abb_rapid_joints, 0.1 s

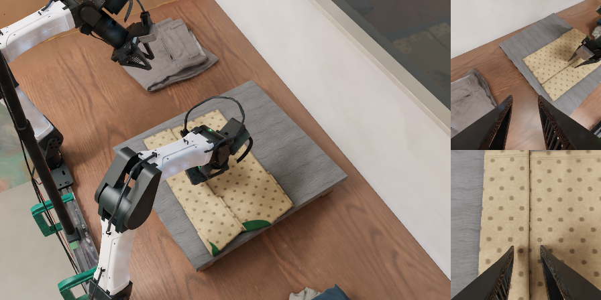R joints 23 111 84 -53 -28 -67, 337 -24 108, -3 49 -87, 100 3 -2, 39. L joints 14 78 80 -61 30 38, 328 250 274, 56 -36 -75, -53 -85 1, 39. Camera 26 -756 1221, 29 54 -79, 88 -47 0
T_ROB_R: MoveAbsJ [23.5,111.0,84.1,-52.8,-28.3,-66.6], vmax, fine, tool0;
T_ROB_R: g_MoveTo 39.1;
T_ROB_L: MoveAbsJ [13.8,77.6,79.6,-61.2,29.6,38.1], vmax, fine, tool0;
T_ROB_L: g_MoveTo 39.1;

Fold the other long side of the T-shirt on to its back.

T_ROB_R: MoveAbsJ [23.4,110.8,83.7,-52.4,-28.5,-66.7], vmax, fine, tool0;
T_ROB_R: g_MoveTo 0.0;
T_ROB_L: g_MoveTo 40.3;
